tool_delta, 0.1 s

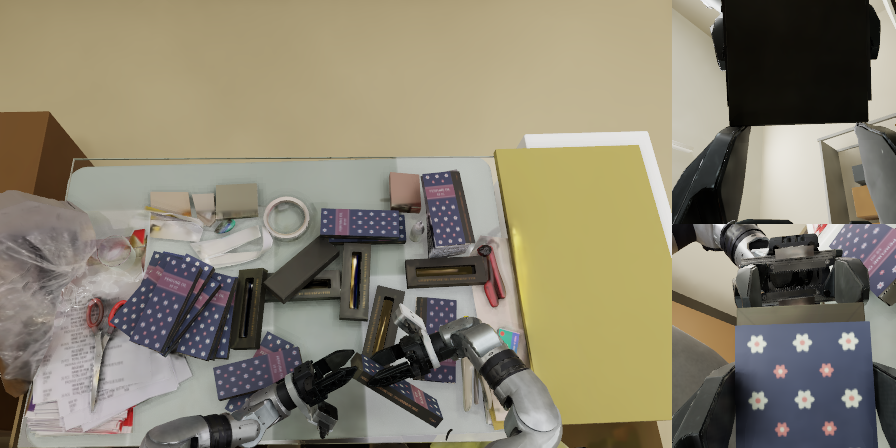R 70 970 131, -92 23 -32, 2 83 56, 61. L 32 960 145, 87 -26 43, -7 79 61, 50. Camera 1117, 1 92 38, 100 -1 0

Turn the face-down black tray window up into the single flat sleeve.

R509496501502502497494 L514494502502504495501
